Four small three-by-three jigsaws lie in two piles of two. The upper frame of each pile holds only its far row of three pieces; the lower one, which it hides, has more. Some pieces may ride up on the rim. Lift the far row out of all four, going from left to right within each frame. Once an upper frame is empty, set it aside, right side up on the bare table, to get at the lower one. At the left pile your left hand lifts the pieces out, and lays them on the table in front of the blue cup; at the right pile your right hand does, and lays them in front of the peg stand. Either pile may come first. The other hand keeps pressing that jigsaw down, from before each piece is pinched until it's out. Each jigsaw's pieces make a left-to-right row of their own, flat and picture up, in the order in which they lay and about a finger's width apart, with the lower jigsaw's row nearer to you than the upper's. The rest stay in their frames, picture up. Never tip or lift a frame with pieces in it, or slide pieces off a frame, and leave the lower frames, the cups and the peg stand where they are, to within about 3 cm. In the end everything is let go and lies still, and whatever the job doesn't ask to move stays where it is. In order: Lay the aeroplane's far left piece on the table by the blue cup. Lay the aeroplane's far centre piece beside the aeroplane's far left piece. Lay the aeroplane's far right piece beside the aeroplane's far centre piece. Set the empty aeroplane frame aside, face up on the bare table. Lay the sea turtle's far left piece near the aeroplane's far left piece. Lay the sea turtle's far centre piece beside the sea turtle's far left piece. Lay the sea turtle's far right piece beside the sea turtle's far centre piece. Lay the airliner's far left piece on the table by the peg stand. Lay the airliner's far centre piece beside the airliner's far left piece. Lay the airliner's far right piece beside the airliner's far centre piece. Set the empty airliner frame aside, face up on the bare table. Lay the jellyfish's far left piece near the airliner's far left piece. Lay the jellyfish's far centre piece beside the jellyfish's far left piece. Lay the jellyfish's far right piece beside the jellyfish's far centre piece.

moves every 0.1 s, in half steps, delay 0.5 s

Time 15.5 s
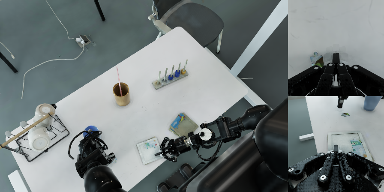C566 R510775289415545472469499595000e612704316 L451773277509599494582496557004e466660252

L524514528504496501500
L518520516504496501500
L510522513505494504500
L511522508503494502500
L508512506
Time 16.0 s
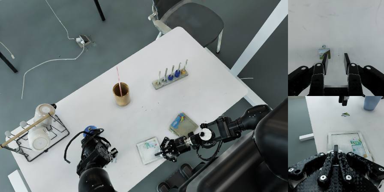C566 R510775289415545472469499595000e612704316 L453768282504600501577496563035e463653251

L503510502502498501500
L499512504505496504500
L503514502505494504500
L506512499
L503510500
